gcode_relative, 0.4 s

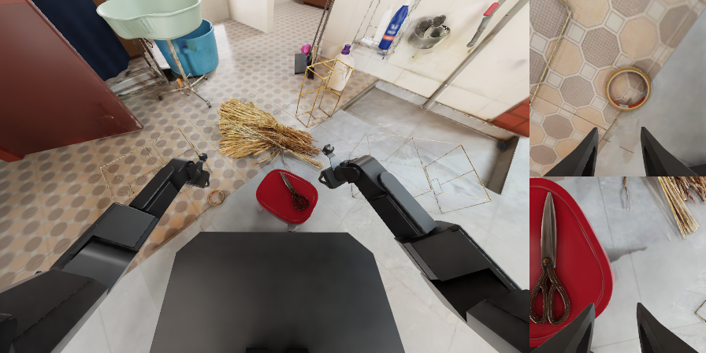R 502 -203 250, 34 22 -92, 50 -87 -2, 37. L 527 311 151, 12 -5 -99, -26 -97 2, 39. Base. Camera 218 26 754, 50 1 -87, 0 -100 -1

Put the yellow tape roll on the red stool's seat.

T1 G91 G1 X-0.7 Y-24.4 Z3.7 A-0.2 B0.0 C-0.4 S38.1
T2 G91 G1 X-8.3 Y-23.2 Z-32.0 A2.0 B2.9 C-3.7 S39.8
